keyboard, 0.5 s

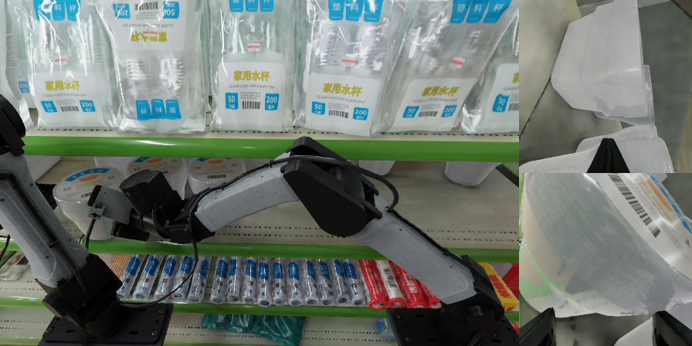R -309 426 468, -77 32 56, 27 -63 73, 62. L -464 407 523, 37 20 91, 24 -96 12, 0. Camera 512, 0 57 82, 100 0 0

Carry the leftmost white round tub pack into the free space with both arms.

R> d4 s7 q2 L> d2 f1 s11 k2 q1
